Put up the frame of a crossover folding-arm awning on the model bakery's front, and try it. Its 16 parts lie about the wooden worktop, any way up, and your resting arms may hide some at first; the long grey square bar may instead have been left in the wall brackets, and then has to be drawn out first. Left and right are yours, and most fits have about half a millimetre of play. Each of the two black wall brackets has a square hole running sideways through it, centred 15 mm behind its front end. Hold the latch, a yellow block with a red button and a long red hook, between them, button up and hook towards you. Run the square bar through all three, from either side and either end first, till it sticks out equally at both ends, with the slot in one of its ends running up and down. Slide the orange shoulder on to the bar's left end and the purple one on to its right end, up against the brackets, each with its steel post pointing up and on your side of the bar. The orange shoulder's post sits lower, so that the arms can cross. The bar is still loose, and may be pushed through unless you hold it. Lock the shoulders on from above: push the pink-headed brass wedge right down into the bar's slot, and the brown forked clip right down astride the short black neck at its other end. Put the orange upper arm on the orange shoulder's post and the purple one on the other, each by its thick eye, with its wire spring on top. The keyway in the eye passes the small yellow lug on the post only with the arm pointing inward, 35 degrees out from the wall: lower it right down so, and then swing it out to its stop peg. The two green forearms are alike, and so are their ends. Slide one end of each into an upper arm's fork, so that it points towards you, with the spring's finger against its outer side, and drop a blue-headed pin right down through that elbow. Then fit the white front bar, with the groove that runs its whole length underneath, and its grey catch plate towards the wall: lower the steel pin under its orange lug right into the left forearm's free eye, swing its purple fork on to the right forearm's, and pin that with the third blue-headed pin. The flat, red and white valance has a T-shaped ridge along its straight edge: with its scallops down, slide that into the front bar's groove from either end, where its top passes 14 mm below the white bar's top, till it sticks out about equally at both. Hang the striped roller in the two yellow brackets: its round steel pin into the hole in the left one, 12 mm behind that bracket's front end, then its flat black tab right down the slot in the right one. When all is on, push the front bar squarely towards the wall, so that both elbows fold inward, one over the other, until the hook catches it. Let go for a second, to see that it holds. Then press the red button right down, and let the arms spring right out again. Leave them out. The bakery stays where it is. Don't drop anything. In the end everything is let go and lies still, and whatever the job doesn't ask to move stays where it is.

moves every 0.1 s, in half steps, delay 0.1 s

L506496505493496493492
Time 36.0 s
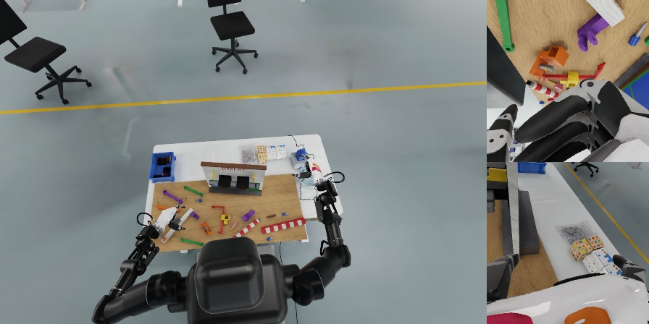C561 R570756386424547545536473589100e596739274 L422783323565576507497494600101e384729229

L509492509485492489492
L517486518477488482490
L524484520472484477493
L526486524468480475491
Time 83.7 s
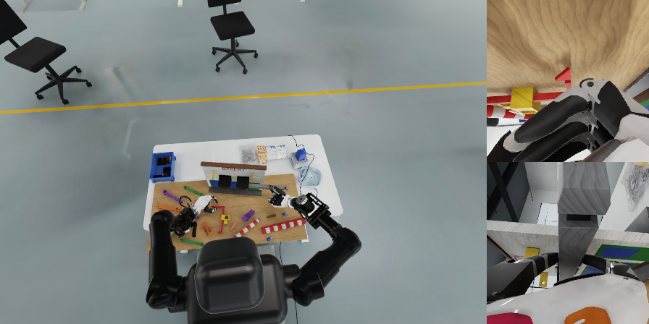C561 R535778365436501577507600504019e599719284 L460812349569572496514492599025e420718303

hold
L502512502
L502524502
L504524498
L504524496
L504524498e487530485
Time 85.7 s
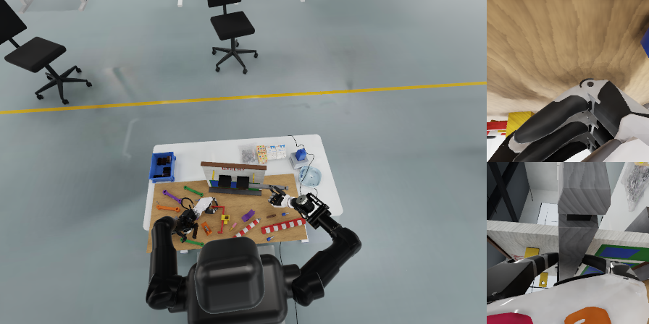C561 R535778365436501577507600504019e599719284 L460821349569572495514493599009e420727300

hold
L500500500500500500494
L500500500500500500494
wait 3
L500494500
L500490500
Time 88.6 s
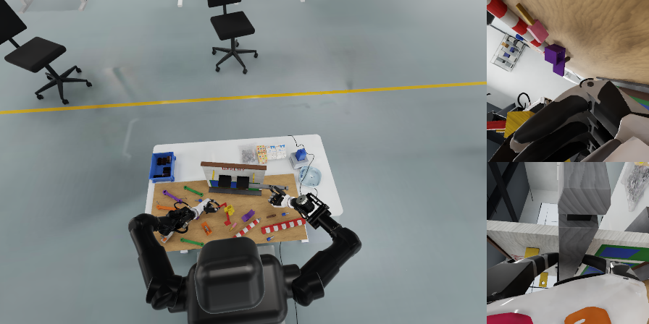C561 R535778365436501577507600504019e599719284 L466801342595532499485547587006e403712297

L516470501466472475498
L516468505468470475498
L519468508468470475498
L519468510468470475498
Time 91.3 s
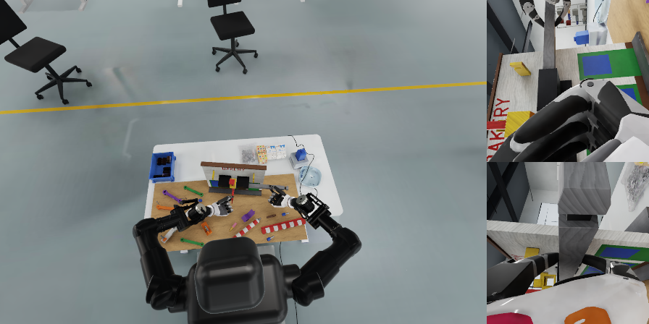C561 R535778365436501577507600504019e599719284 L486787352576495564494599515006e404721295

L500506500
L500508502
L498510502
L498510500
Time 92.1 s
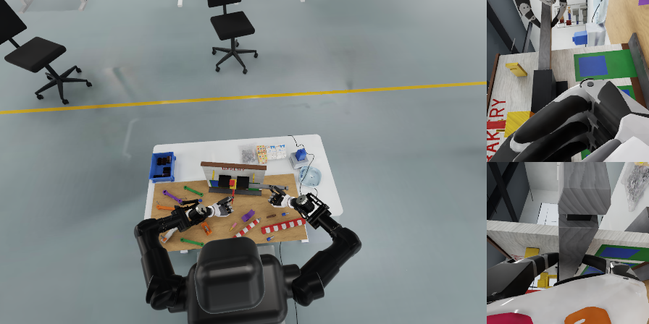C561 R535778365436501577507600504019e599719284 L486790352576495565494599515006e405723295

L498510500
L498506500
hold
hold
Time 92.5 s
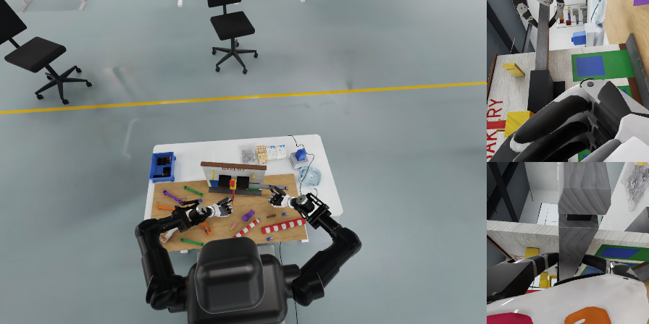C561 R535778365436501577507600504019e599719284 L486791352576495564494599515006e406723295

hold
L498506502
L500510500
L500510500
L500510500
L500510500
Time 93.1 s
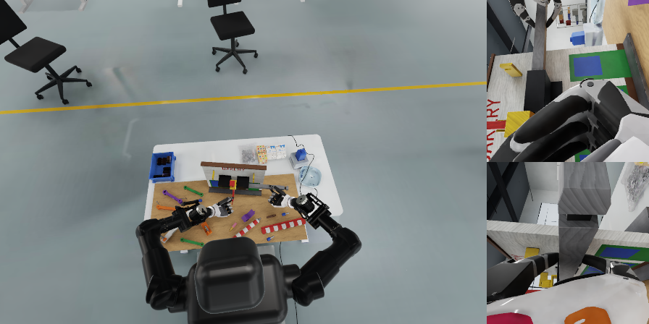C561 R535778365436501577507600504019e599719284 L486792352576495564494599515006e406724295

L500510500
L500506500
L500508500
L500510500
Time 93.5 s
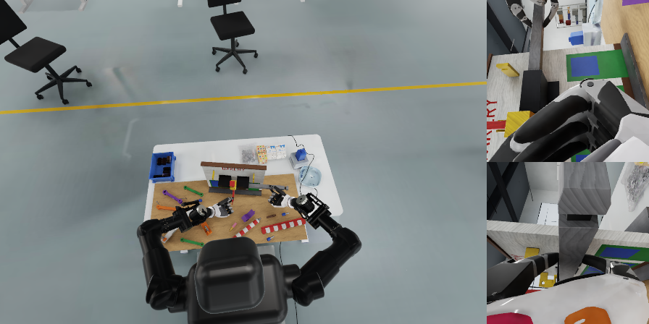C561 R535778365436501577507600504019e599719284 L486794352576495564494599515006e407725295

L500510500
L500506500
L500506500
L498506500
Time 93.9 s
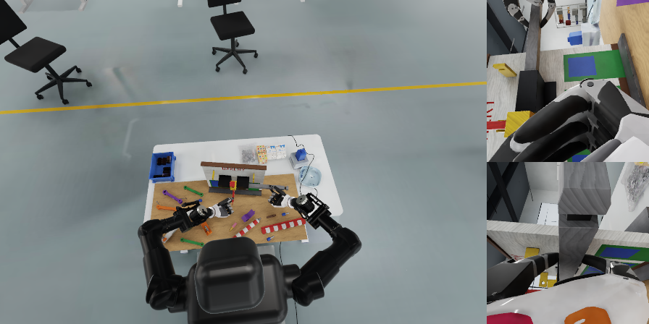C561 R535778365436501577507600504019e599719284 L486795352576495564494599515006e408726295

L498504500
hold
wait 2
L500502500502498498498
L500504498
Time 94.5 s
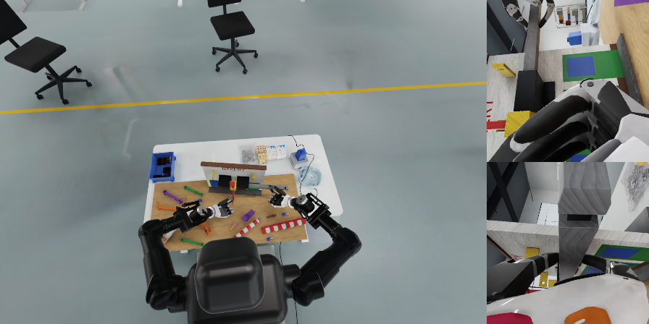C561 R535778365436501577507600504019e599719284 L486796352576494564495599515006e408726294

L500504498
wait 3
L502498502
L502496502498498502498
hold
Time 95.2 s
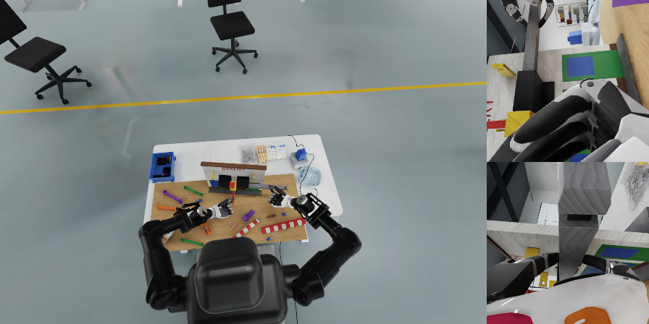C561 R535778365436501577507600504019e599719284 L486796352576494565495599515006e408727294

L502496502
hold
hold
R496498500
R492498497
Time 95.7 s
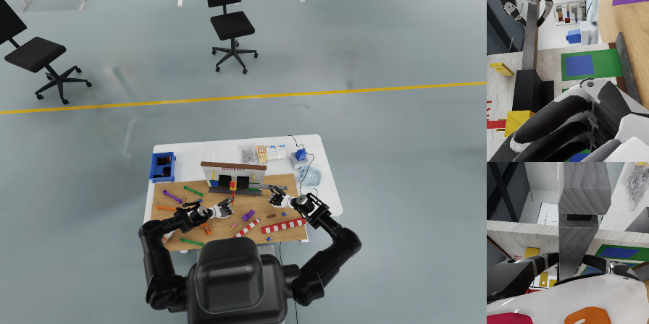C561 R535778365436501577507600504019e599719284 L486796352575495566494599515006e408727294

R488498499
R486498499
R484498499
R480498498
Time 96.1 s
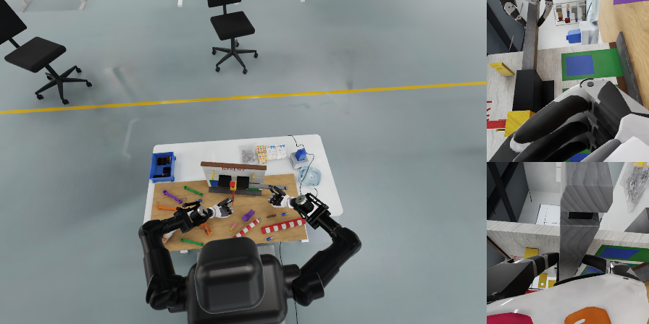C561 R535778365437502578508600504019e599719284 L486796352575495566494599515006e408727294

R476498500
R474498498
R470496497
R466496497e491496515
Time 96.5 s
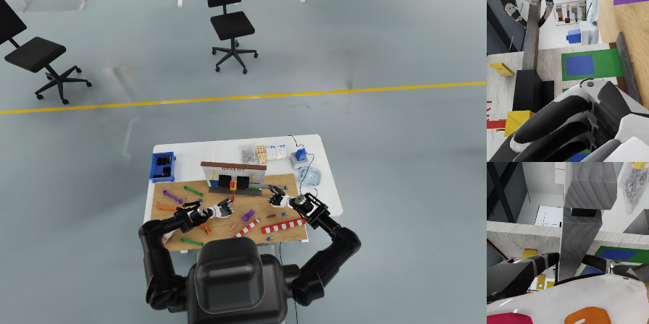C561 R535778365438502578509600504019e599719284 L486796352575495566494599515006e408727294

R466496497500496504490e491496515
R466496499500494504490
R468496497501494506490
R468496497501494506490
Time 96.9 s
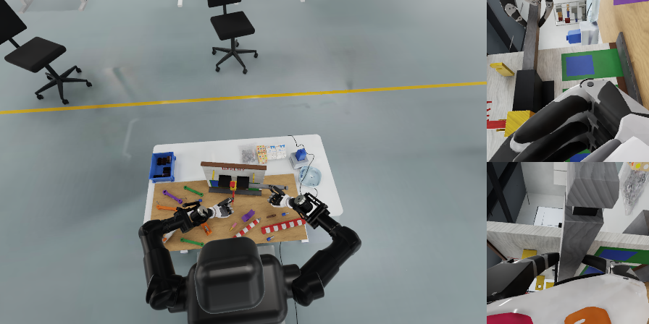C561 R535778365439503579509599504019e599718285 L486796352575495566494599515006e408727294

R466496497501496506490
R466496497500496504490
R468496497500494504490
R468496497499494506490
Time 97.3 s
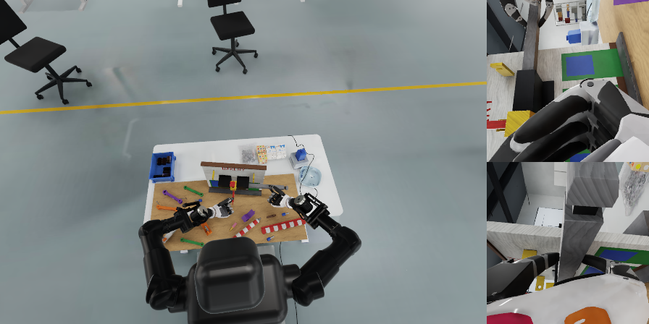C561 R535778366439503579510599504019e599718285 L486796352575495566494599515006e408727294

R468496497501494506490
R468496497501494506490
R468496497501494506490
R468496497499494506490
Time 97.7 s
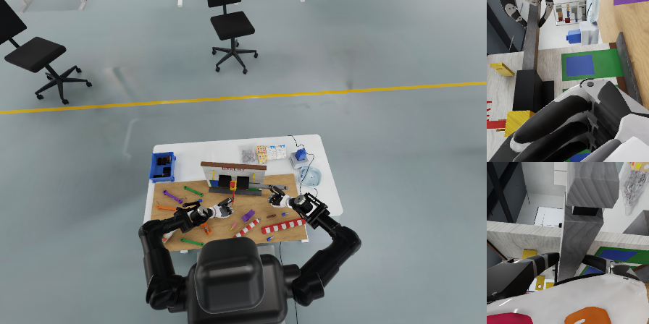C561 R535778366439503579509599504019e599718285 L486796352575495566494599515006e408727294

R468496497499494506490
R468496497502496504490
R468496497502496504490
R466496497499494506490
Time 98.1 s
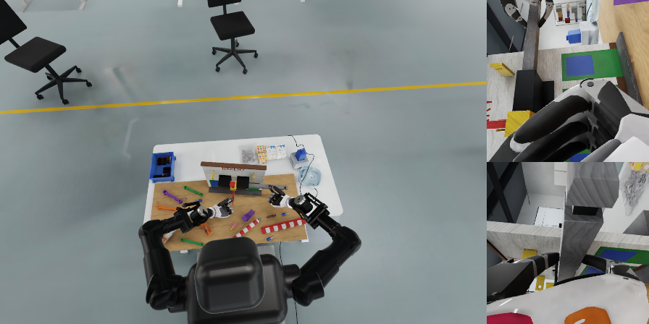C561 R535778366439503579509599504019e599718285 L486796352575495566494599515006e408727294

R468496497499494506490
R468496497499494506490
R468496497501494506490
R468496497502494504490
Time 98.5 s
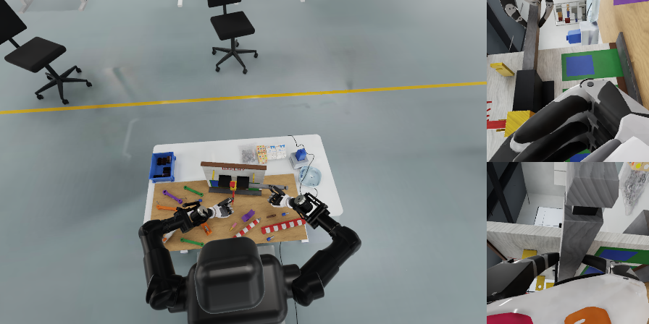C561 R535778366439503579509600504019e599718285 L486796352575495566494599515006e408727294

R476498498500496504490
R482498498
R486498499500498502490
R492498497
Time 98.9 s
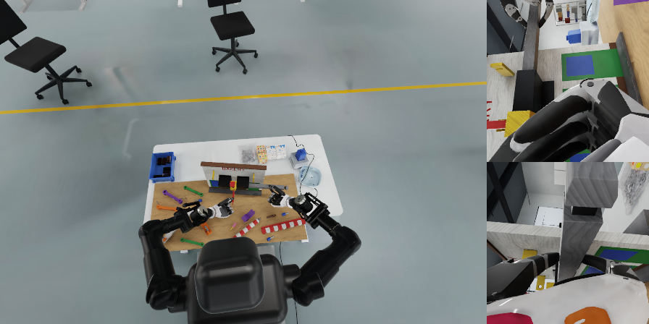C561 R535778366439503579509600503019e599718285 L486796352575495566494599515006e408727294

R498500498500500500490
hold
R500500498
R502500498
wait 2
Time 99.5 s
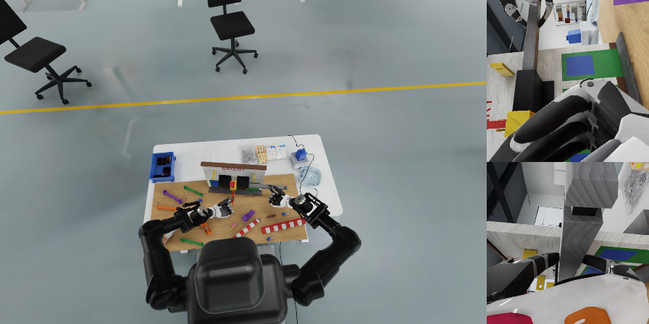C561 R535778366439503579509600504019e599718285 L486796352575495566494599515006e408727294

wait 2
L500498498
L500498496496500500498
L498496496494500499498
L498496496494502499498
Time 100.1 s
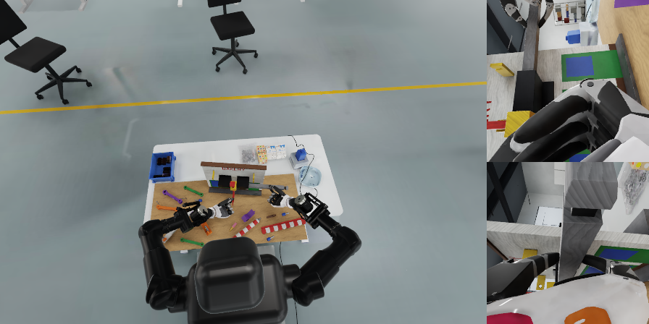C561 R535778365438503579509600503019e599718285 L486796352575496566494599513006e408726294

L498498500500500500498
L498502504504500500498
L500504502506500499498
L498506502506500499498
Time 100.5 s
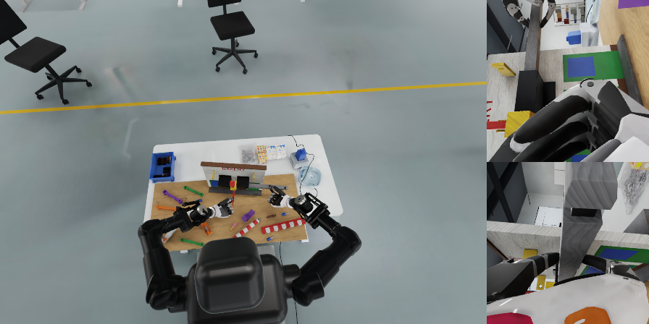C561 R535778365438503579509600503019e599718285 L486795352576496565494599512006e408726295

L498508502506500501498
L498508502506500501498
L498508502506500501498
L498508502506498501498
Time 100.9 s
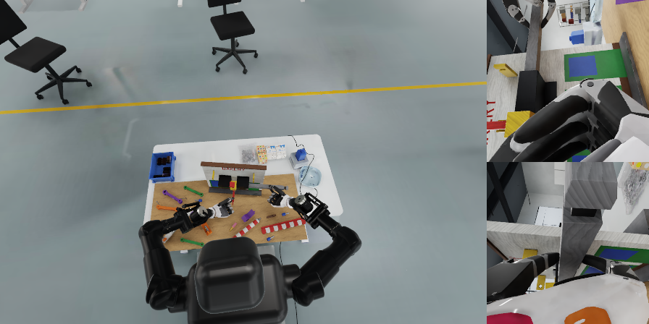C561 R535778365438503579509600503019e599718285 L486796353576492565495598518006e408727294

L498504500502498500498
L498504498498500500498
L498502498496500500498
hold
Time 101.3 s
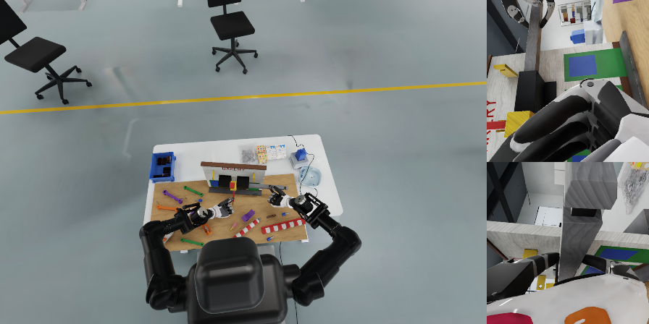C561 R535778365438503579509600504019e599718285 L486796353576491565495598519006e408728294

L498498500498500502498
L498496500496500502498
L498496500
L498496500498500500498
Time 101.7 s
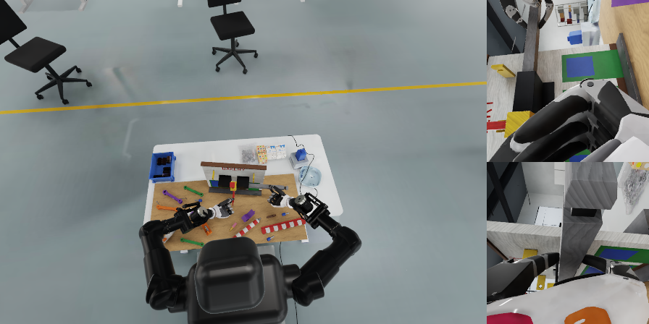C561 R535778365438503579509600504019e599718285 L486796352576494565494599516006e408727294

hold
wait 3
R498500500
R494500499
R490498497
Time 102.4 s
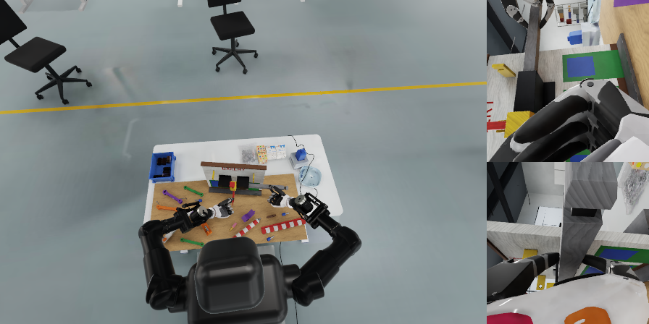C561 R535778365438503579509600504019e599718285 L486796352576494565495599515006e408727294

R488498495
R488498497
R488498499
R488498501
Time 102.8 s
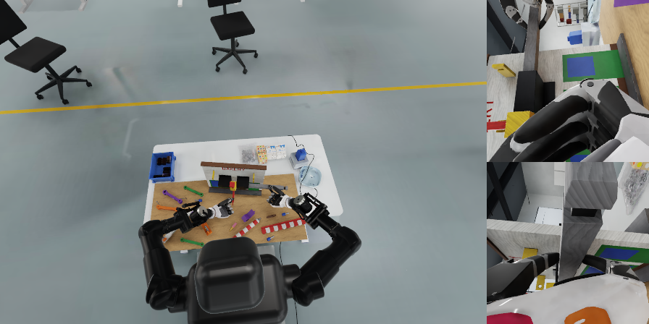C561 R534778365439503579509600504019e599718285 L486796352576494565495599515006e408727294

R490498501
R490496499e495488508
R490494497e497486508
R490494497
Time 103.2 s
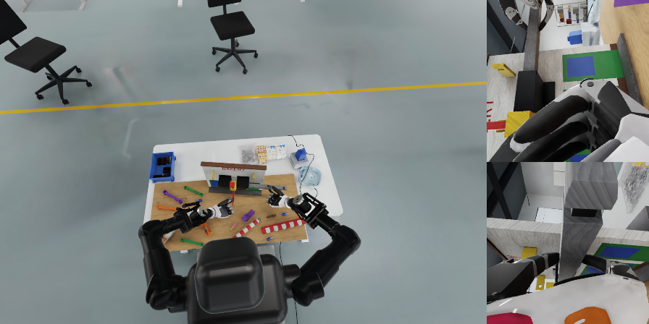C561 R533778365439503579509600503019e598717286 L486796352576494565495599515006e408727294

R488496497
R488498497
R488500497
R488498497
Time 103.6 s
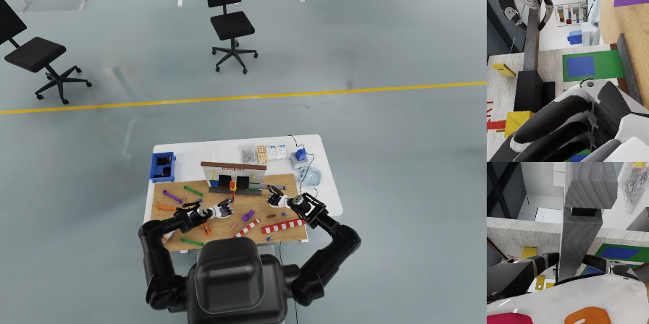C561 R533778365439503579510599504019e598716286 L486796352576494565495599515006e408727294

R490498497
R490498497
R490498497e497490506
R492498497e497490506
R492496497
R494498497
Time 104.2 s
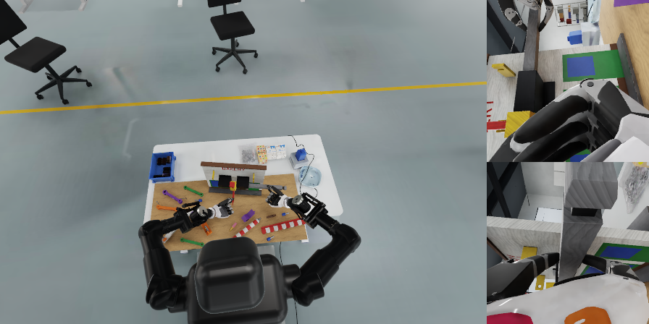C561 R532778365439503579510599504019e598715287 L486796352576494565495599515006e408727294

R494498497
R494498497
R494498497
R494498497
R494498497
R494498497
R494498497
R494498497
R494498497
R494498497
R492498497
R490498497
R488498499
R484498499
R484498499
R488498497
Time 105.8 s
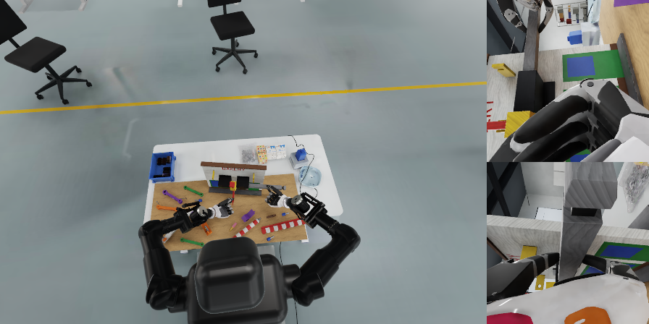C561 R531778365439503579510599503019e598715287 L486796352576494565495599515006e408727294

R490498497
R492498497
R492498497
R492498497
R492498497
R492498497
R492498497
R492498497
R492498497
R492498497
R492498497
R492498497
R492498497500500500490
R492498497
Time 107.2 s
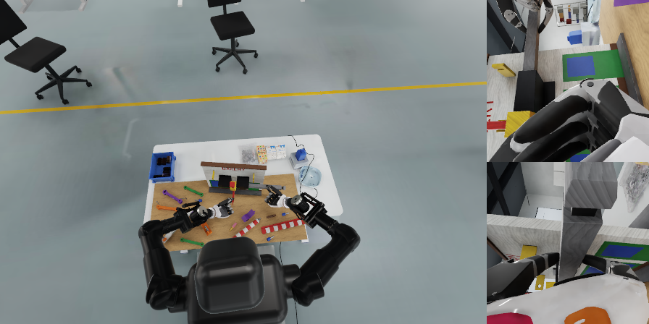C561 R531778365439503579510599504019e597716287 L486796352576494565494599515006e408727294

R486498499
R480498498
R472498498
R470498499
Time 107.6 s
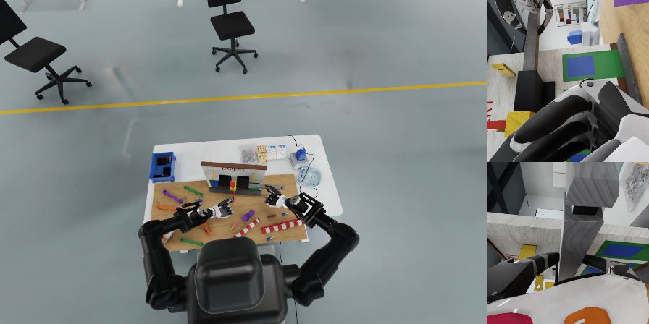C561 R530778365440503580510599503019e597716288 L486796352576494565494599515006e408727294

R468498499
R470498499e486492517
R478498498e489488513
R482496498
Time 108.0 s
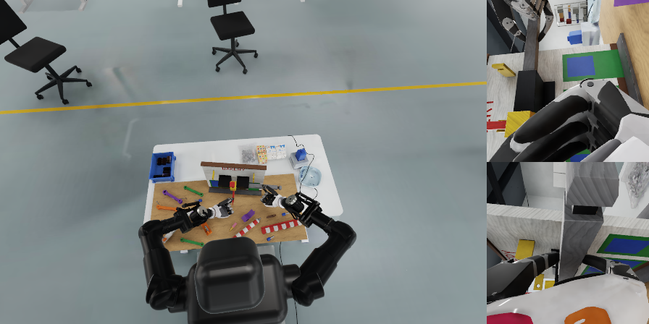C561 R525778366440503580510599503019e595716290 L486796352576494565495599515006e408727294

R480498498
R478498498
R478498498
R476498498
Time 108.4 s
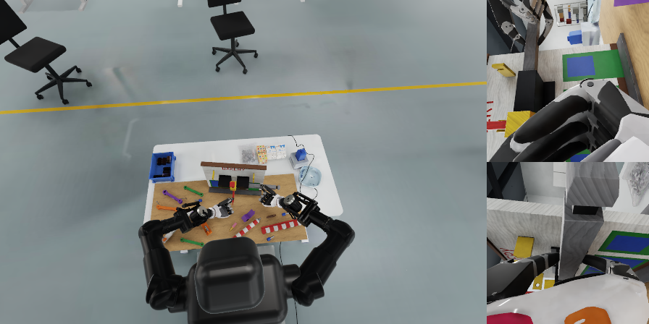C561 R523778366440503580510599504019e593716292 L486796352576494565495599515006e408727294

R482498498
R488498497e493490507
R492498497e495488506
R492496497
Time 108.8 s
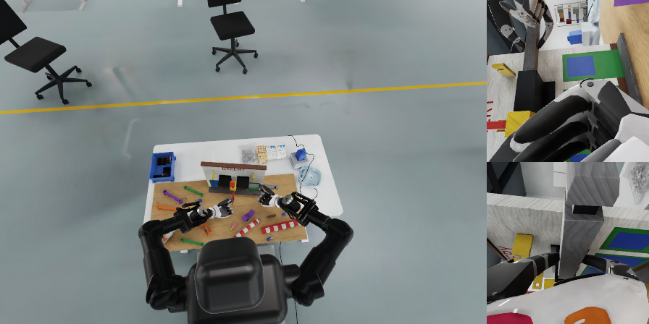C561 R521778366440503580510599504019e592716293 L486796352576494565495599515006e408727294

R492498497
R494498497
R494498497
R494498497
R494498497
R494498497
R494498497
R494498497
R494498497
R496498498 L500500500500500500514
R500500500 L500500500500500500507
R500500500500500502514 L500500500500500500507
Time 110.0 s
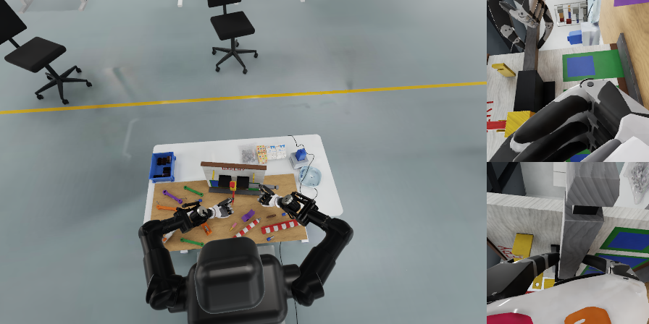C561 R521778366440503580510599504019e592715293 L486796352576494565495599515007e408727294

R500500500500500502508 L500500500500500500509
L500500500500500500505
hold
hold
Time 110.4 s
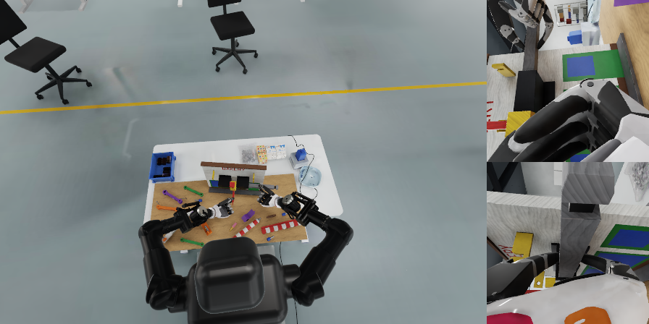C561 R521778366439503579509600503020e592715293 L486796352576494565495599515010e408727294

hold
R504500502500500498509 L500500500500500500507
R504500502500500498509 L500500500500500500507
R504500502500502500506 L500500500500500500505
hold
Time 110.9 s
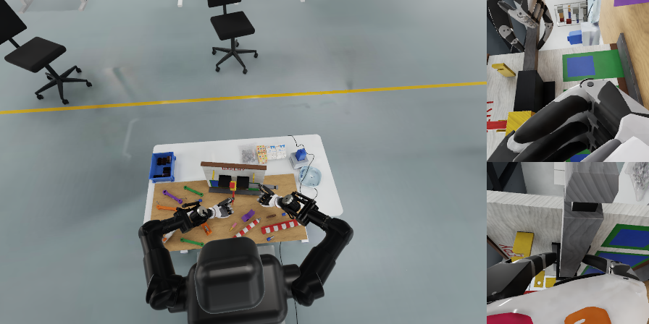C561 R520778366439503579509600503024e592715293 L486796352576494565495599515014e408727294

hold
hold
R502500500500500500507 L493500493
R500500500500500500507 L487502489
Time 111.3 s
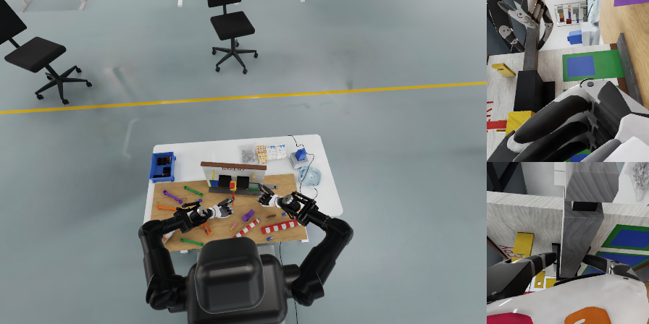C561 R520778366439503579509600503025e592715293 L486796352576494565495599515014e407727294

R507500493500500500505 L472504477
R511502485 L463504469
R523502472 L472504479
R529502462e526478476 L487504493
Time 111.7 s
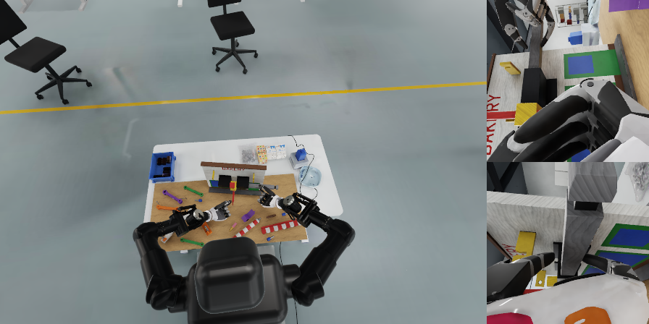C561 R522777364439502579508600504028e594714291 L481796348576494565495599515014e403726292

R543506464502498496494e529478472
R549504468506496497494
R569510470518488496488
R585516471527482492490
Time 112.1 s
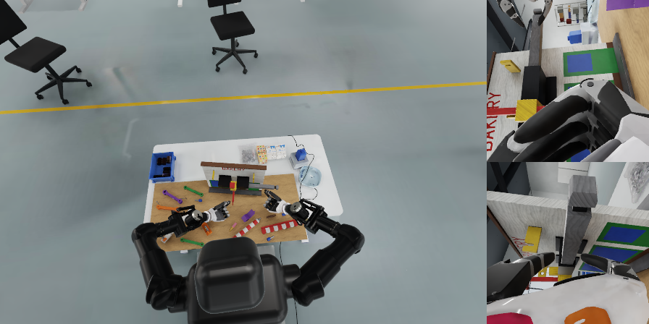C561 R530777357436498577509599510025e600711285 L481796347576494565495599515014e402726291

R590514484533480495490
R579506497536476499493
R567504510534476503492
R557502519532478505500
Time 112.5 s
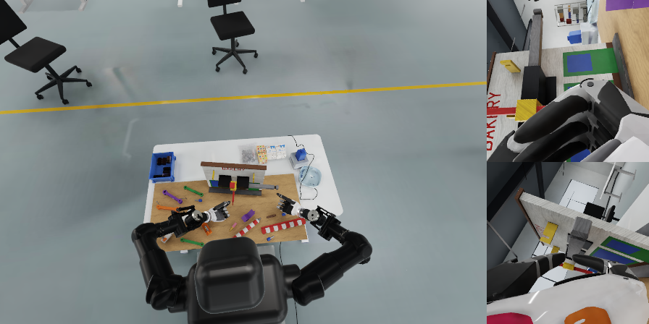C561 R546778355424480562506593537004e604712279 L480796347576494565495599515014e402726291

R538504527528482506500
R525504532523486508500
R500504526513490507500
R482506521508494505500
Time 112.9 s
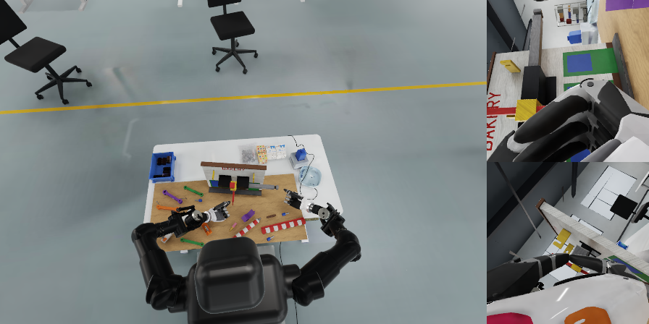C561 R554777360419466547496584554000e600720282 L480796347576494565495599515014e402726291

R481502510504496502500
R492504501
hold
hold
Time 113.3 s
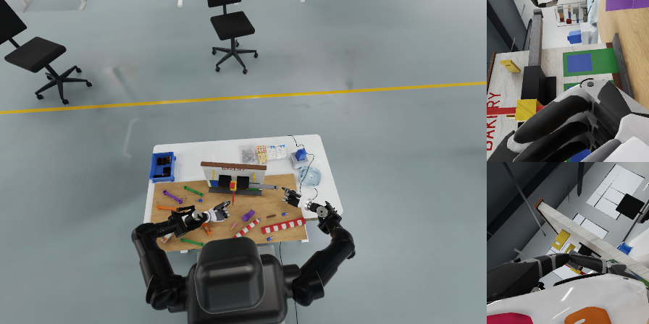C561 R551778362418463544493582557000e597724285 L480796347576494565495599515014e402726291

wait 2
R494500499
R490500501
R490500503
R490500503
R488500501
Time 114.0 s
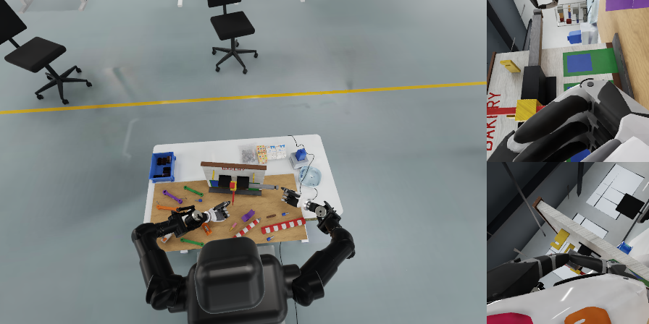C561 R550778363418463544494582557000e597724285 L480796347576494565495599515014e402726291

R486500501
R490500501
R492500501
R492500501
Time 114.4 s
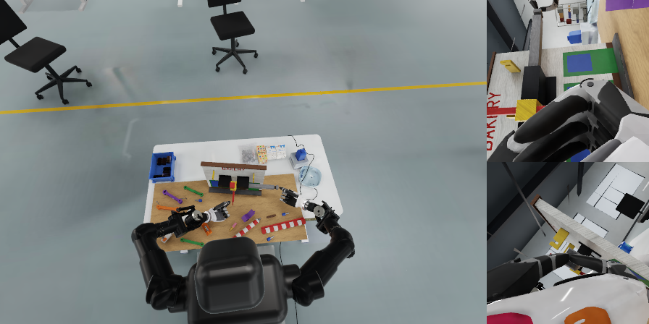C561 R548778363418463544494582557000e597724285 L480796347576494565495599515014e402726291

R492500499
R492500499
R492500499
R484500501
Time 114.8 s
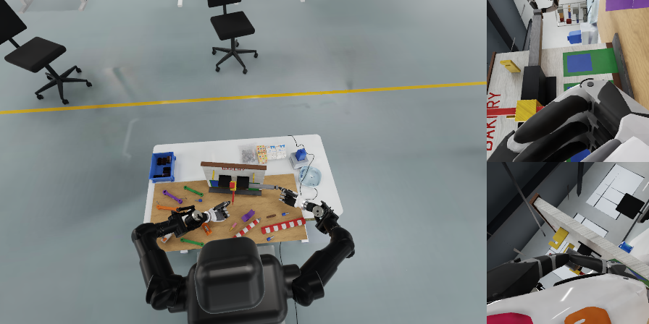C561 R547778363418463544494582557000e597724285 L480796347576494565495599515014e402726291

R478500502
R468498501
R462498501
R460498501
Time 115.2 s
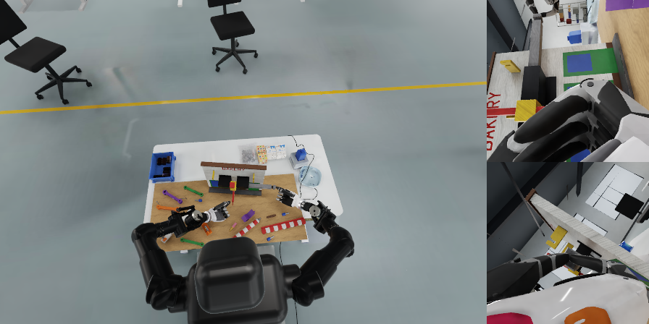C561 R542778363418463545494582557000e596724286 L480796347576494565495599515014e402726291

R460500501
R460500501
R460500501
R460498502
